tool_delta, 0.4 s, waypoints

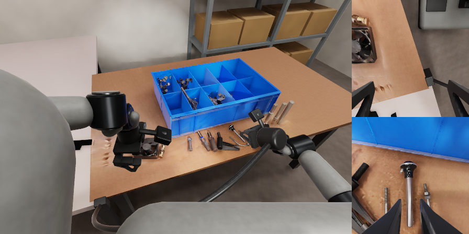R 303 590 478, -38 64 67, 87 -1 50, 22. L -117 450 279, 1 100 -3, 1 -3 -100, 89. Base. Camera 634, 1 72 70, 100 -1 0

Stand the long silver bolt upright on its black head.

R495500530501501500501 L500500500500500500500
